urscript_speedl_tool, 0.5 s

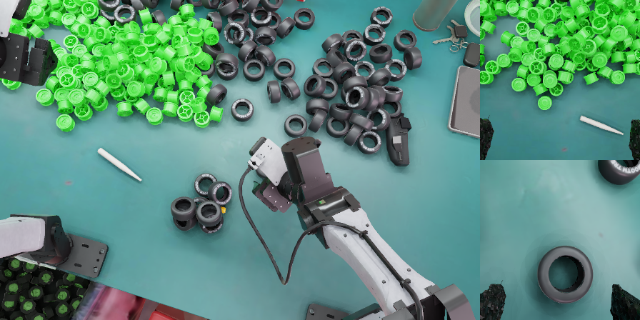R 62 879 242, -36 80 47, 65 -14 74, 73. L -343 637 368, 12 89 45, 96 0 -27, 94. Camera 936, 0 96 29, 100 0 0

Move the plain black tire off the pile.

speedl(in_tool([0.020, -0.037, -0.020, 0.12, 0.05, -0.68]), a=5) # right
rq_move(66) # right
speedl(in_tool([0.000, 0.000, 0.000, 0.00, 0.00, 0.00]), a=5) # left
rq_move(0) # left
